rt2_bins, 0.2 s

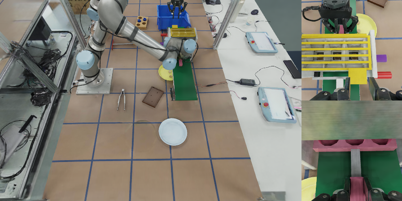R 665 -231 93, 1 51 -86, 100 -2 0, 25. L 614 -57 328, -1 -36 -93, -100 3 0, 34. Camera 427 -1124 998, 0 50 -87, 100 -1 -1

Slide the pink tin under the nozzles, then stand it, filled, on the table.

0 128 130 128 128 128 128 255 128 128 128 128 128 128 156
